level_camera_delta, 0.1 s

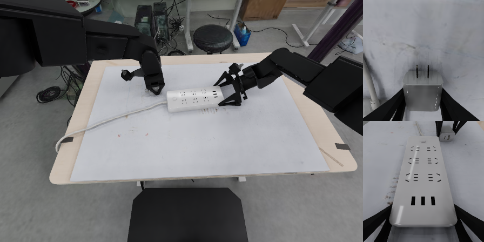R 142 448 373, -84 54 -12, -14 0 99, 84. L -105 451 411, 0 100 0, -24 0 97, 47. Base. Camera 469, 0 87 50, 100 0 0

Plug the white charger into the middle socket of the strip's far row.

R500500500500500500480 L496498500501495501455
